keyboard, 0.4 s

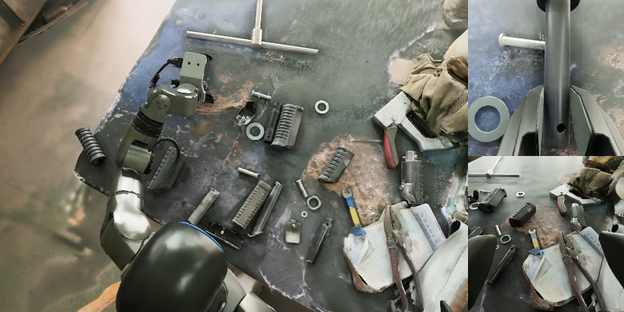R 301 631 -103, 3 29 96, 100 4 -4, 82. L -87 837 383, 11 79 61, 98 1 -19, 20. Camera 857, 0 97 23, 100 0 0

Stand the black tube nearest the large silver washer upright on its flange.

L> d1 r15 s2 e2 j1 x20
